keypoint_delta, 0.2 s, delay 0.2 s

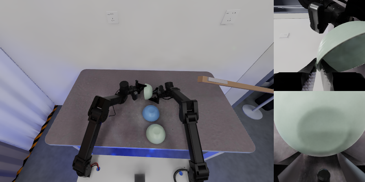R 115 786 610, -88 45 17, 21 5 98, 62. L 67 670 623, 93 3 37, -3 100 0, 5. Camera 800, 0 76 65, 100 0 0

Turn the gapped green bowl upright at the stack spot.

R505491502499499508498495499 L498498493499509497501520498
